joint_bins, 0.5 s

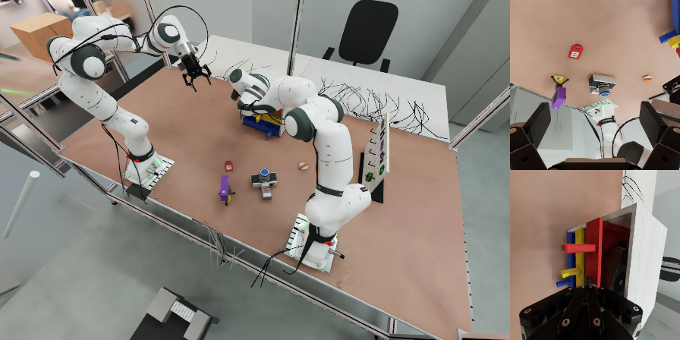R joints 47 33 10 -84 -47 127 -7, 535 51 246, 58 -5 -81, 81 -4 58, 0. L joints -3 -19 -5 -130 -38 97 -53, 377 306 374, -24 -56 -79, 83 -54 13, 88. Camera -466 -403 1069, 53 25 -81, 43 -90 0

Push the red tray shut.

126 131 128 133 129 128 125 0 128 128 128 128 128 128 128 255
